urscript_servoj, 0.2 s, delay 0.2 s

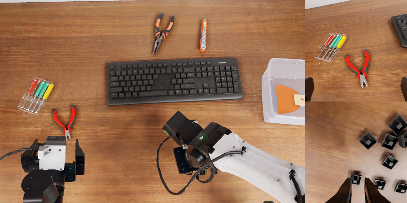R joints 44 86 46 -48 0 32, 174 -82 50, 3 3 -100, 21 -98 -2, 15. L joints -1 1 9 -32 -5 9, 214 263 134, 90 9 -43, 1 -98 -18, 94. Camera 27 35 897, 36 -2 -93, -3 -100 1
servoj([0.7721, 1.5029, 0.8070, -0.8323, 0.0086, 0.5522]) # right
rq_move(215) # right
servoj([-0.0094, 0.0152, 0.1554, -0.5543, -0.0895, 0.1634]) # left
rq_move(0) # left

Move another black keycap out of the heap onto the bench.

servoj([0.6605, 1.5368, 0.8658, -0.8396, 0.0114, 0.0535]) # right
rq_move(214) # right
